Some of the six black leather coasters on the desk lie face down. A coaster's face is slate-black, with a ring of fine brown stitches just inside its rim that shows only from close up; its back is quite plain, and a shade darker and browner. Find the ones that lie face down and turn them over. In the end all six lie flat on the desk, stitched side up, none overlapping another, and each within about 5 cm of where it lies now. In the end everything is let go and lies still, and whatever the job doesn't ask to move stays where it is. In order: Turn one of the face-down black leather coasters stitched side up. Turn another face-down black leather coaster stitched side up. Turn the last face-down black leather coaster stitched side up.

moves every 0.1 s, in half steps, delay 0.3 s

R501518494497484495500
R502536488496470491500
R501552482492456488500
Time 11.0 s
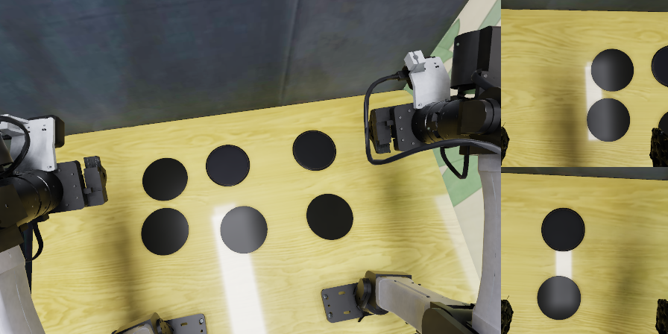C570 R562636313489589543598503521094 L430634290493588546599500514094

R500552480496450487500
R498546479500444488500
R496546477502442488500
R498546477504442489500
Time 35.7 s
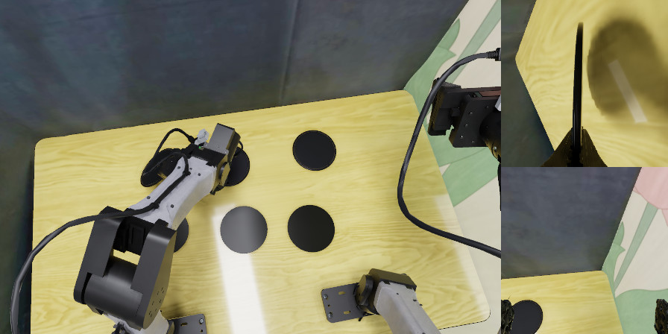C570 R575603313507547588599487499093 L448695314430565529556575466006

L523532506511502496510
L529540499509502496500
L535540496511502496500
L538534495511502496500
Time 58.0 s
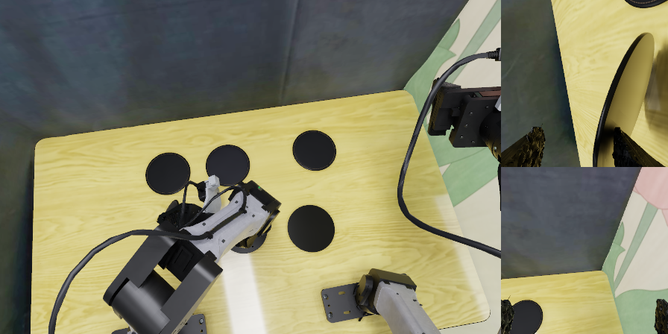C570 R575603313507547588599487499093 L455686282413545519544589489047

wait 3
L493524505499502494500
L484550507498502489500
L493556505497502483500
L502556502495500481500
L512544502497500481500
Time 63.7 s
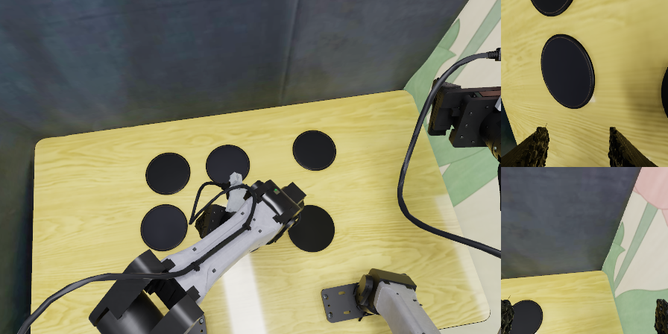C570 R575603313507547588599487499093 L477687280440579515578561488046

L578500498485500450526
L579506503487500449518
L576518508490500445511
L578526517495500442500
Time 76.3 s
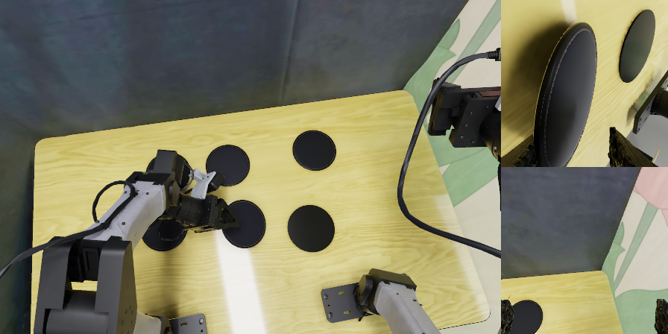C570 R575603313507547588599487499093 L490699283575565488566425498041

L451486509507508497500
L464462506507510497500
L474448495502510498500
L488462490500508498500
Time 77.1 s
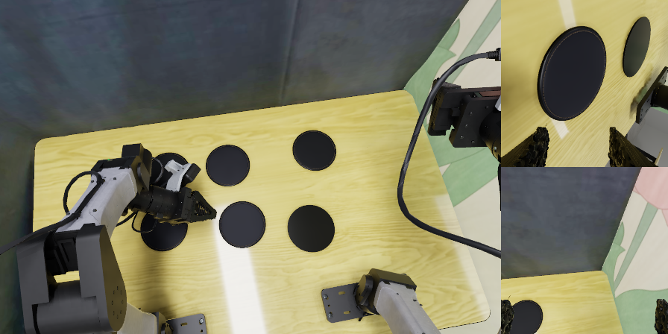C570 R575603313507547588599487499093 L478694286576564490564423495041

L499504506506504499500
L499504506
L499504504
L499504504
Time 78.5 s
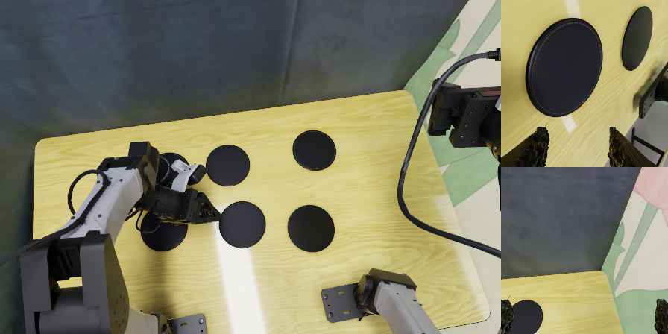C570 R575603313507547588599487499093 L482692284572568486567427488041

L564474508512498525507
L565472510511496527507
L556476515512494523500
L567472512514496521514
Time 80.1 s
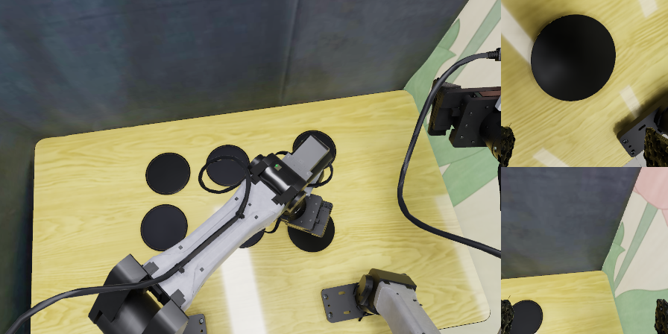C570 R575603313507547588599487499093 L527682281534594490586465464086

L534554492514502547500
L515564497514500545500
L494552501511498537500
L486548501507496526500
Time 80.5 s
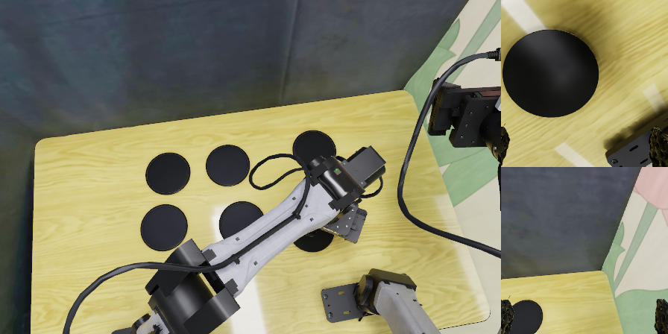C570 R575603313507547588599487499093 L542685280517598494589482457093

L485540503507494516500
L489540502506494509500
L492548500507494507500
L494544501505494507500
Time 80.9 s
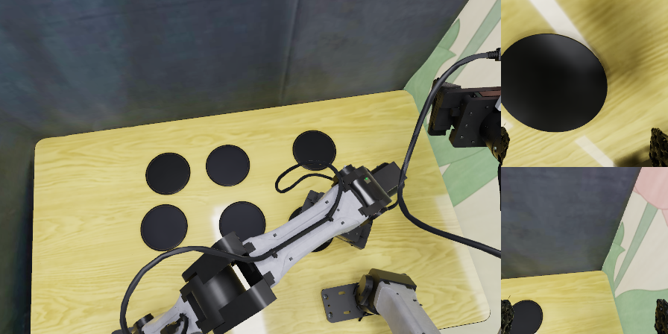C570 R575603313507547588599487499093 L543693280502600497589496455093

L499540504507494503500
L503536505507496503500
L501540504506496503500
L501538504506496503500
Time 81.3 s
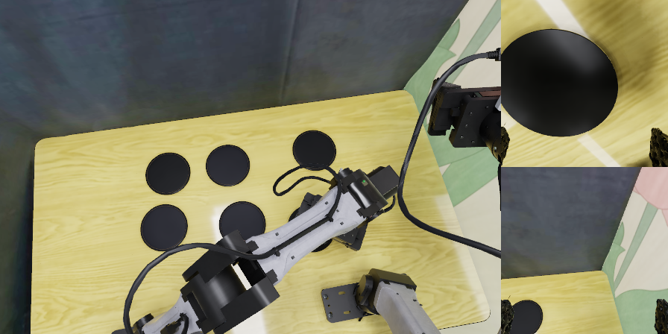C570 R575603313507547588599487499093 L542697279500600496590498455093

L500542502505496505500
L498542500505496505500
L498538502505496505500
L498530502505496505500
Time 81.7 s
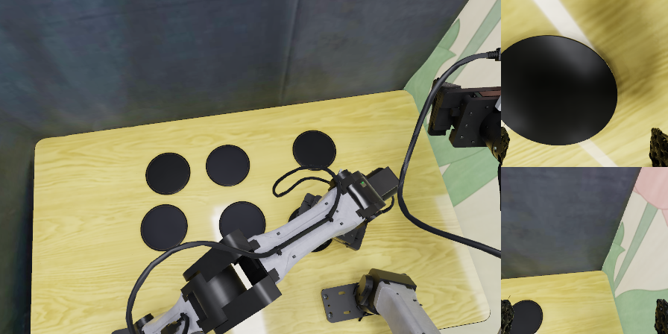C570 R575603313507547588599487499093 L542699280501600497590498456093

L500524502505496505500
L500524502505496505500
L498524502505496505500
L498522502505496505500
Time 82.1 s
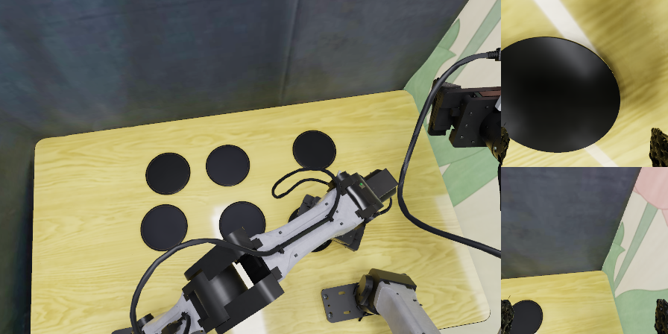C570 R575603313507547588599487499093 L542701280500600497590498456093

L498518500506496503500
L500512498
L500506498
hold
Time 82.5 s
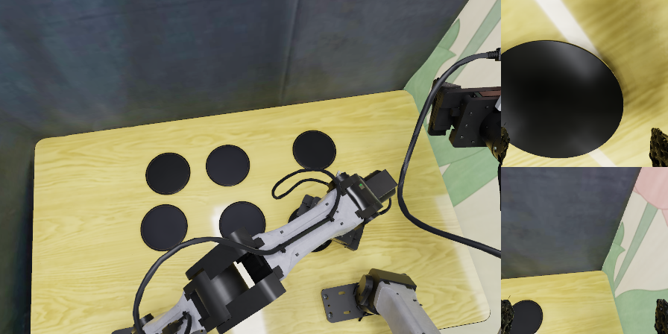C570 R575603313507547588599487499093 L542703280499600498590500456093

hold
hold
hold
hold
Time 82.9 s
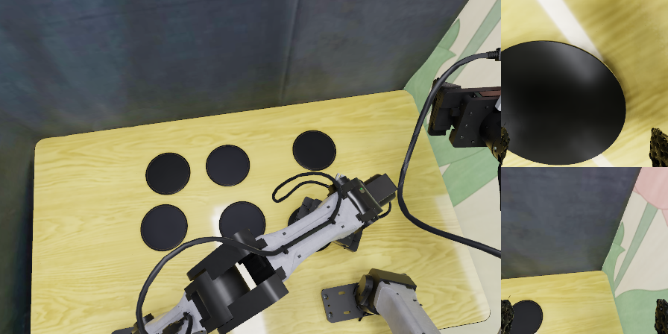C570 R575603313507547588599487499093 L542704280499600500590501457093

L498512498
L499526494
L499532496
L502532498
L508530501
L508534501
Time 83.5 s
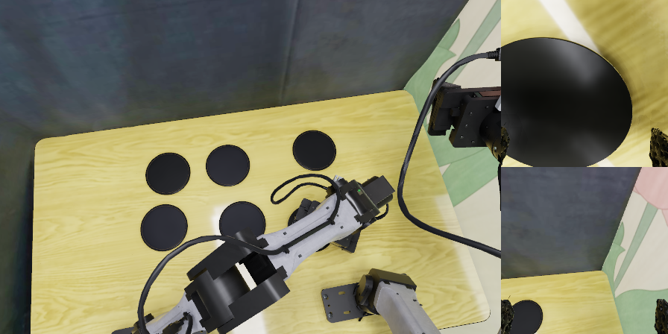C570 R575603313507547588599487499093 L541707279498600499590502457093

L506530501
L502530498
L498528500498500502489
L496528501496500499489
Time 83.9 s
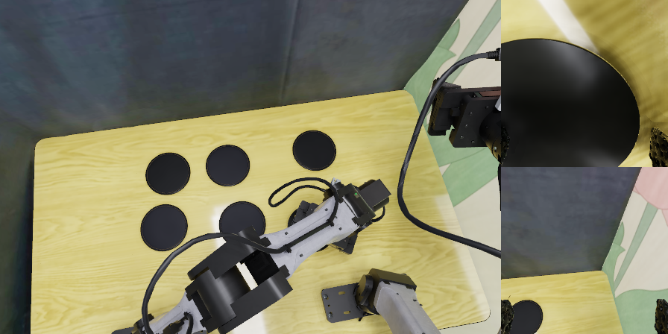C570 R575603313507547588599487499093 L541710279498600500590502457093

L493528505496500499487
L491528502494502497492
L494526501493502495491
L494522501491502492494
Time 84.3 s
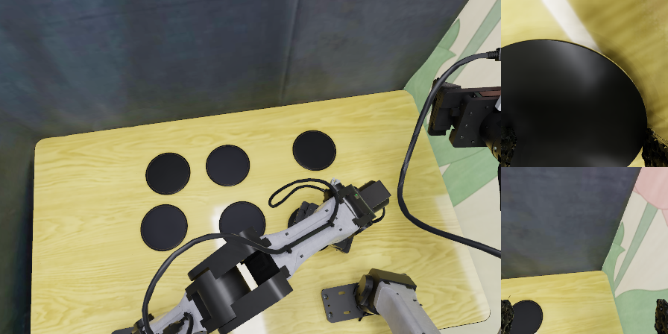C570 R575603313507547588599487499093 L540710280497600502590504458083

L494520499488502488493
L492518499485502483495
L498510502478502474494
L499504504475502469495
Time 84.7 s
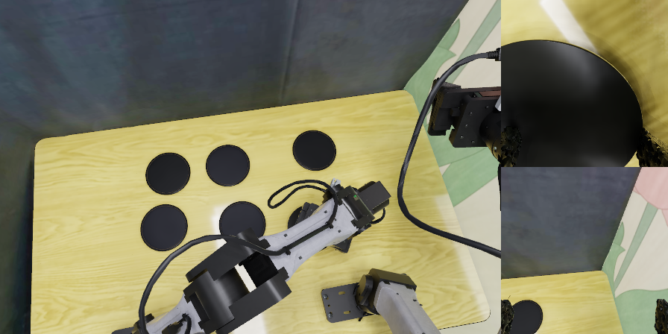C570 R575603313507547588599487499093 L541710279499600503590502457077

L499498504471502460495
L497492504468504451495
L495490505467506447504
L493490505468506445500
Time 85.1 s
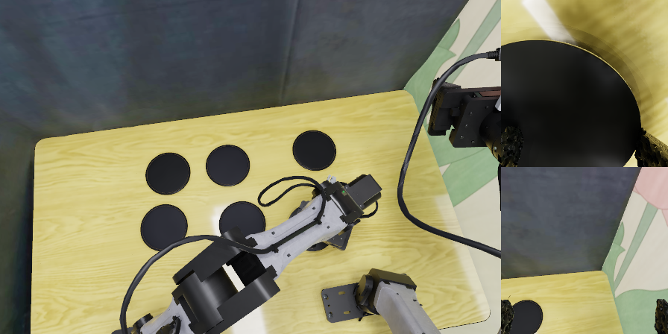C570 R575603313507547588599487499093 L541707280510599498590490458075

L489490504469508445500
L487490502472508444500
L486492501474510444500
L486492501476510445500
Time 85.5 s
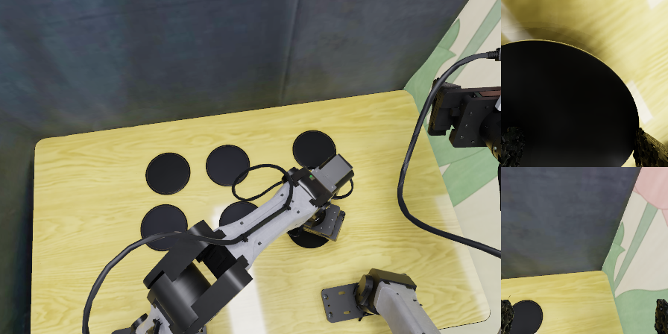C570 R575603313507547588599487499093 L540702281534593485585463464073

L482494499476510445504
L480494498478510445500
L478496496478510443500
L476496496478510443500
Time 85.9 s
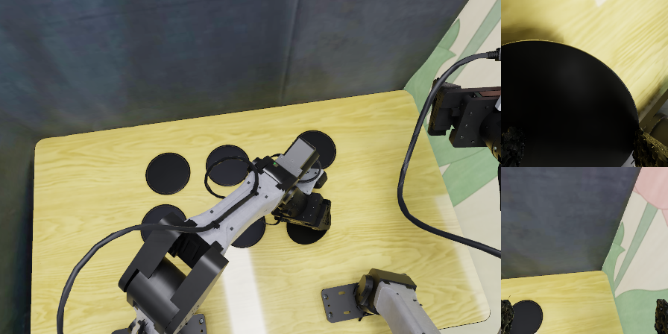C570 R575603313507547588599487499093 L537697283557578474572437472072

L473500493478508445505
L469502492478508445500
L459498490485508459490
L451494489490508476491
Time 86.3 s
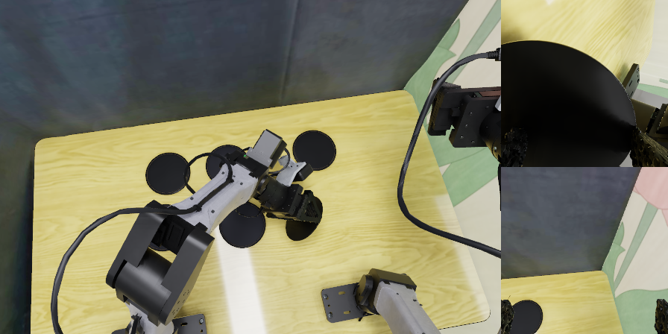C570 R575603313507547588599487499093 L533693285576556466552417480069

L440498495497508493487
L429504507501504506492
L441508511500502510495
L443512510499502514493
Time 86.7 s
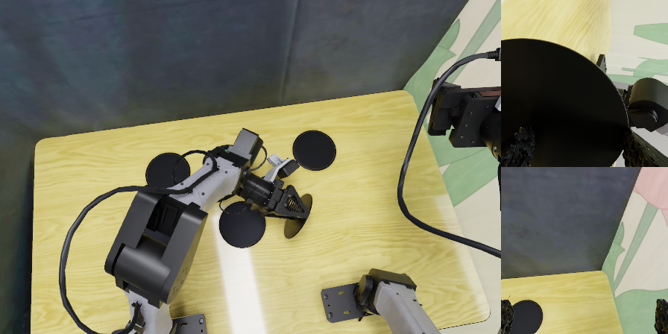C570 R575603313507547588599487499093 L528690285585535461532406485058

L450512507499506514494
L454512508499506514500
L459500511499506514500
L470482511501506514500
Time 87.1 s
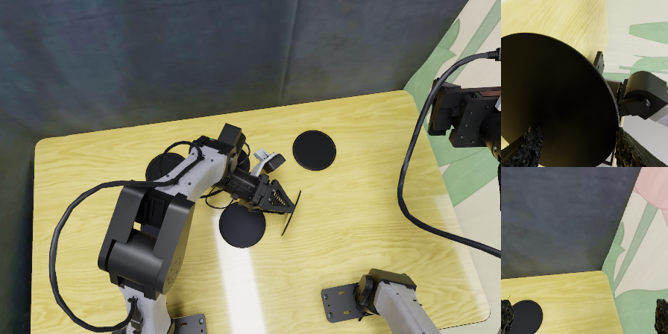C570 R575603313507547588599487499093 L521688288586535463532406485049

L480478510502506513500
L486474510500504508500
L491476506
L493478505
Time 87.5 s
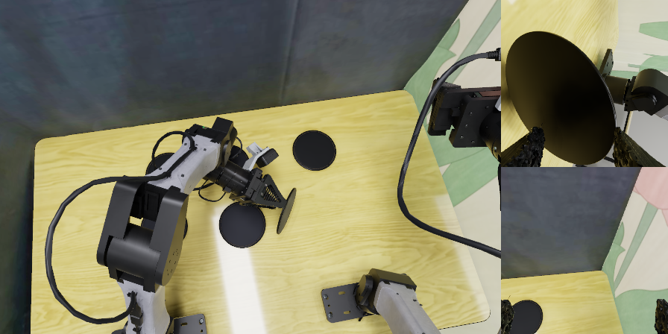C570 R575603313507547588599487499093 L517688291583542462538409482047

L495480503497498495500
L497480504497498495500
L497478504497498493500
L497478504495498493500
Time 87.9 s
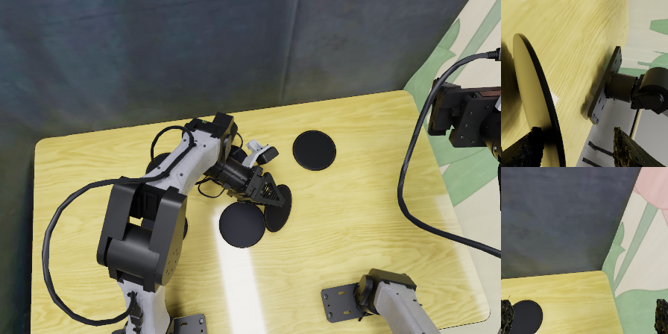C570 R575603313507547588599487499093 L516687292580546461542411480047

L499478504497498493500
L502482502497498493500
L504486499497498493500
L504490499497500493500
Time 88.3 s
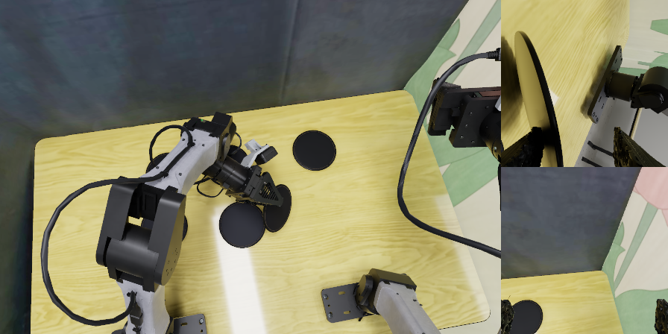C570 R575603313507547588599487499093 L515687292579547461543412481047

L504492501
L504494503
L502500502
hold
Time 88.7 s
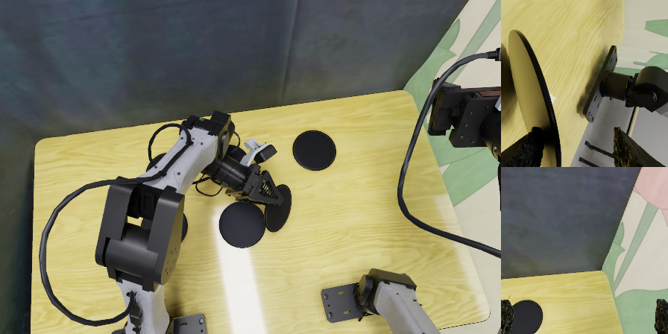C570 R575603313507547588599487499093 L515685292580545461541411482047

hold
hold
hold
hold
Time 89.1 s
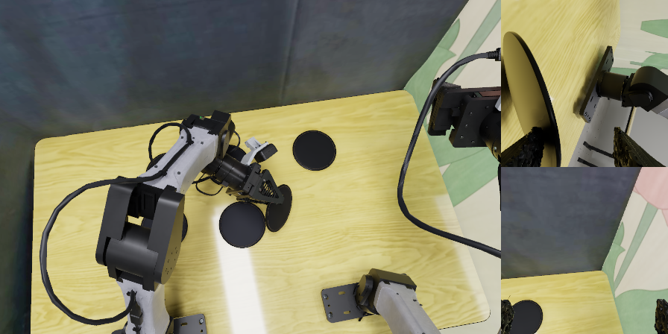C570 R575603313507547588599487499093 L515685292581543461540410482047

hold
L507526497503500507500
L516550493506500511500
L507558495509500518500
L496558499510500522500
L493544505512500521500
L493534505511500518500
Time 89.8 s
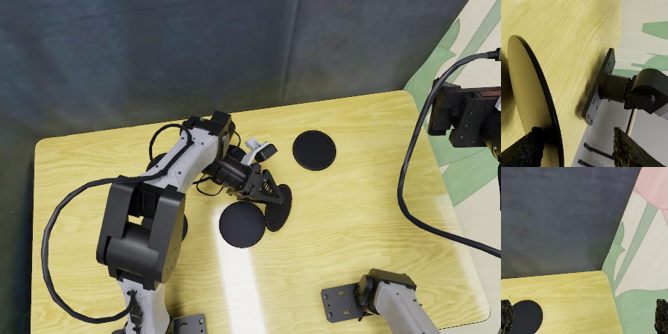C570 R575603313507547588599487499093 L515687292581544461540410483047

L489534502508500514481
L487534502506500511481
L483540503506500511462
L481550503506502511471
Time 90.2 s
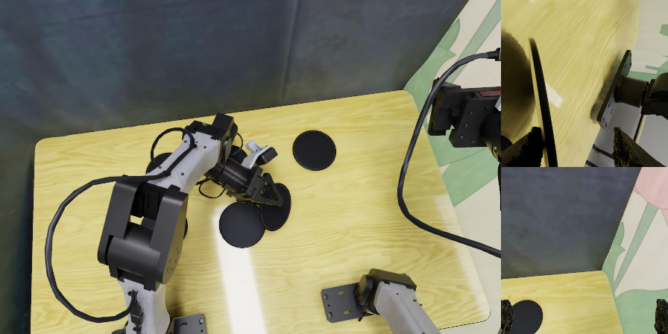C570 R575603313507547588599487499093 L515691293578550463545413480047

L481542503506502513489
L486532501508502514500
L503500493508502510500
L519476487509502508500
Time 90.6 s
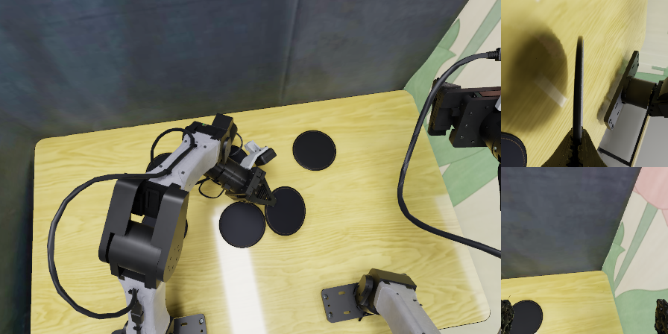C570 R575603313507547588599487499093 L514694293577552463548415480003

L547472488508500510498
L572470493510500510498
L582474499514500511498
L586478510517498509498
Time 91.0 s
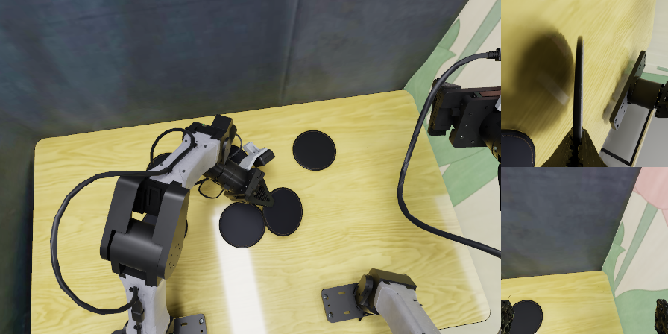C570 R575603313507547588599487499093 L514695293575554462551416480003

L589474525519494510498
L584474530519494508498
L590476529519494508498
L591484525515492509498
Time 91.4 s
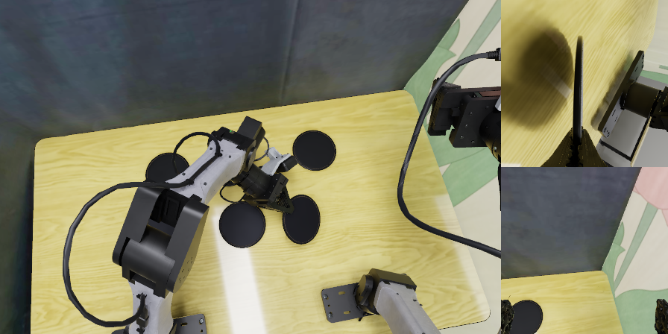C570 R575603313507547588599487499093 L526694289571557459554418479003

L585494522513492508498
L570514515511492508498
L553528510509492506498
L534530513509492504498
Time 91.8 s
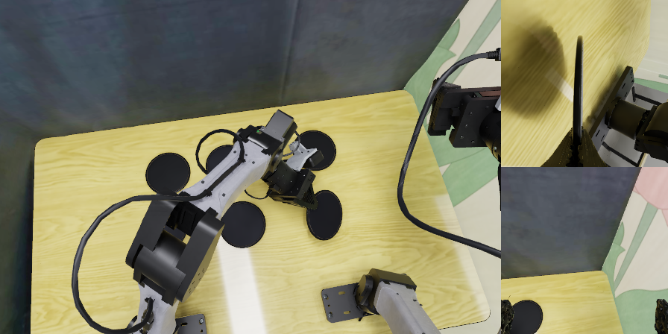C570 R575603313507547588599487499093 L539689290570561462556421475003

L526528515510494502498
L522530512510494502524
L523532508510496502524
L513542508510496502531
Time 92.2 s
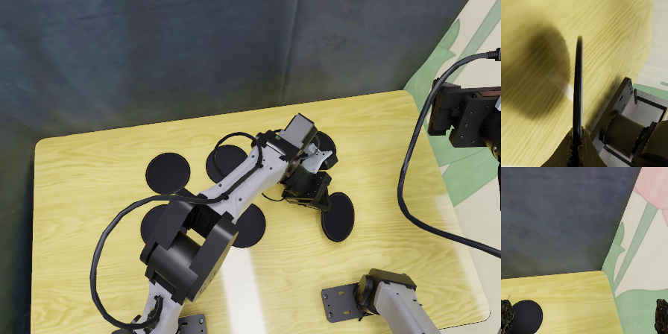C570 R575603313507547588599487499093 L545691290569562462558422476003

L500550510509496504515
L487556516509496504510
L480554521509496504500
L475550526512498502500
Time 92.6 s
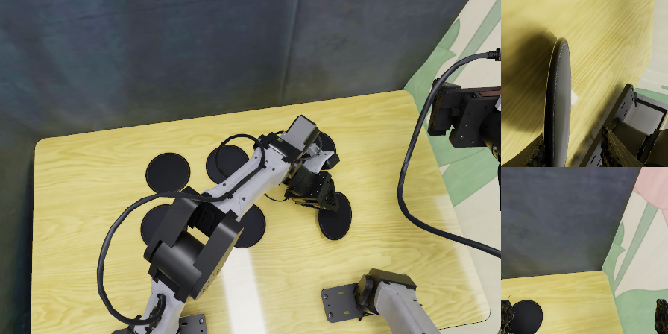C570 R575603313507547588599487499093 L547693290569562463557422476032

L470544531512498500500
L461536533512500500500
L453528532512500500500
L450504529510502500500
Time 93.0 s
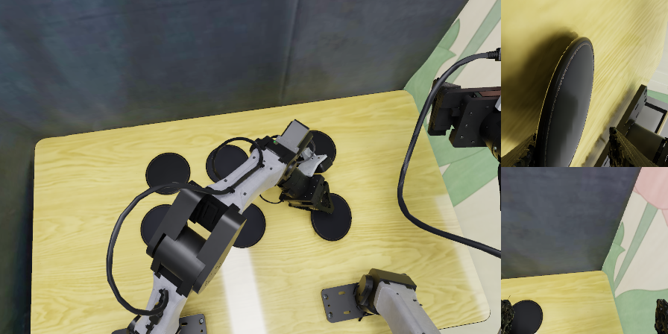C570 R575603313507547588599487499093 L544699290568562462559422478041

L449484523508502501500
L461460513506502503500
L476434510508504501500
L491438506508504500500
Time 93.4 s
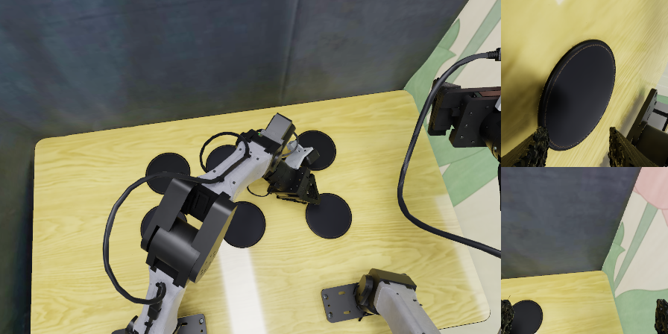C570 R575603313507547588599487499093 L537702297570563466558422476041

L495448503510504500500
L498460502511502498500
L499464504511500498500
L500464508513500496500
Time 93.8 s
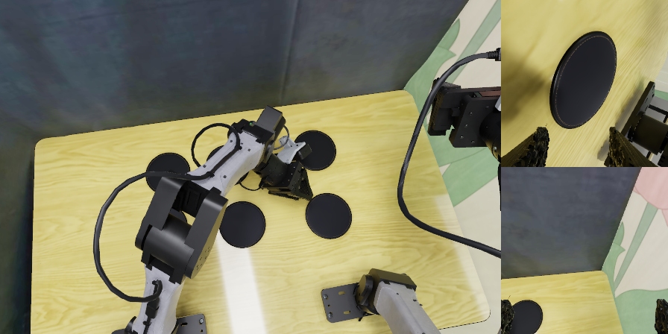C570 R575603313507547588599487499093 L533699298569563464559423477041

L500464508513500496500
L500468508513500498500
L499482506508500500500
hold
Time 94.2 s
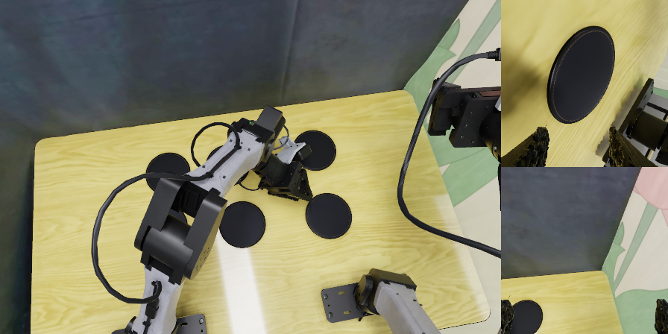C570 R575603313507547588599487499093 L532697297568563464559423477041

L498510502
L498512502
L498510502
L498508500
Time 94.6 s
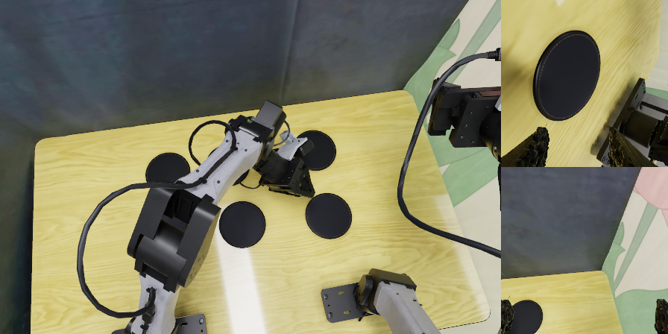C570 R575603313507547588599487499093 L533692298570563466558423474041

L500508500
L500506500
L500506500
L500506500
